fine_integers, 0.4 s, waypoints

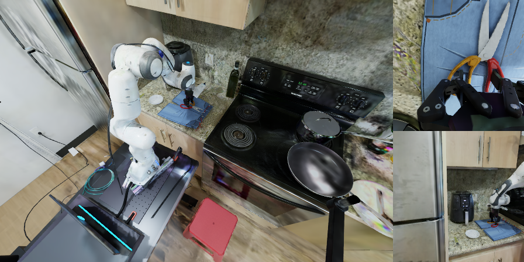R 543 -24 28, 1 1 -100, -100 4 -1, 58. Camera -260 -488 881, 54 27 -80, 44 -90 -1
54315,-2426,2769,-21657,22605,23,5805

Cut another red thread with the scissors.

54321,-4564,2877,-21728,22661,-36,5791
